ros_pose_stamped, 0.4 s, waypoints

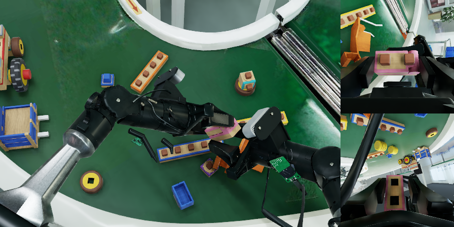R 371 -7 183, 30 82 -48, -85 46 25, 42. L 385 0 207, 24 -83 -50, -8 -53 84, 63. Camera 10 22 1019, 42 9 -90, 20 -98 0
right_pose: {position: {x: 0.3712, y: -0.0065, z: 0.1828}, orientation: {x: -0.385, y: 0.769, z: 0.349, w: 0.371}}
right_gripper: {position: 0.0416}
left_pose: {position: {x: 0.3846, y: -0.0001, z: 0.2066}, orientation: {x: 0.867, y: 0.023, z: 0.123, w: 0.482}}
left_gripper: {position: 0.0630}

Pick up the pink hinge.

right_pose: {position: {x: 0.3773, y: -0.0077, z: 0.1843}, orientation: {x: -0.387, y: 0.770, z: 0.338, w: 0.378}}
right_gripper: {position: 0.0000}
left_pose: {position: {x: 0.3845, y: -0.0002, z: 0.2073}, orientation: {x: 0.867, y: 0.022, z: 0.122, w: 0.483}}
left_gripper: {position: 0.0222}
